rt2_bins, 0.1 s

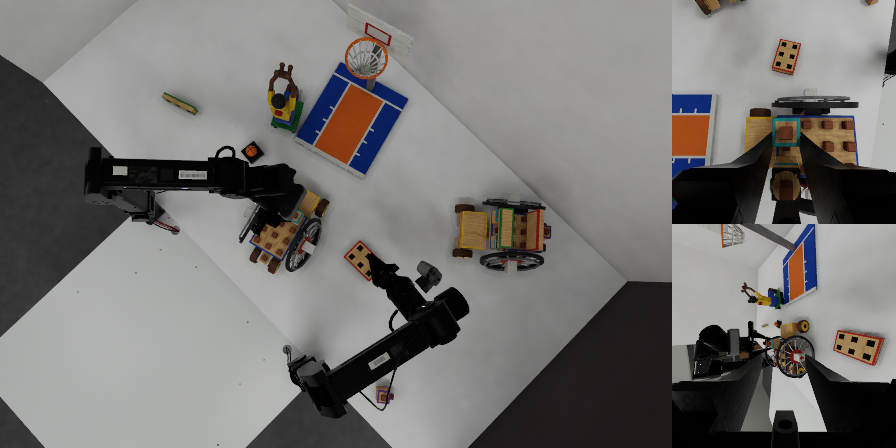R 324 -227 230, 13 86 -49, 9 -50 -86, 57. L 268 -2 148, 12 -48 -87, -96 -27 2, 31. Camera 244 -179 1233, 8 7 -99, 71 -70 0

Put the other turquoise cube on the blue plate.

0 128 128 128 128 128 128 89 128 127 128 128 128 128 255
